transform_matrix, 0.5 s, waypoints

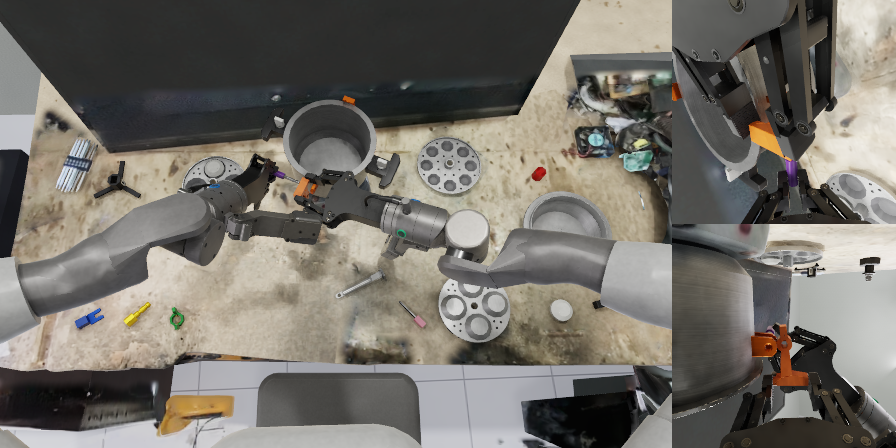R 453 45 162, 41 87 -27, -91 41 -3, 33. L 500 109 127, 64 -29 -71, -64 29 -71, 9. Camera 146 0 849, 34 0 -94, 0 -100 0
right matrix: -0.083 -0.910 0.405 0.453 -0.257 0.413 0.874 0.045 -0.963 -0.031 -0.269 0.162; gripper: 0.033
left matrix: -0.415 -0.643 0.644 0.500 -0.910 0.294 -0.294 0.109 0.000 -0.708 -0.707 0.127; gripper: 0.009

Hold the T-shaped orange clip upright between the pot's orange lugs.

right matrix: -0.083 -0.906 0.415 0.456 -0.261 0.422 0.868 0.043 -0.962 -0.036 -0.271 0.162; gripper: 0.000
left matrix: -0.414 -0.643 0.645 0.500 -0.910 0.293 -0.293 0.109 0.000 -0.708 -0.706 0.127; gripper: 0.000
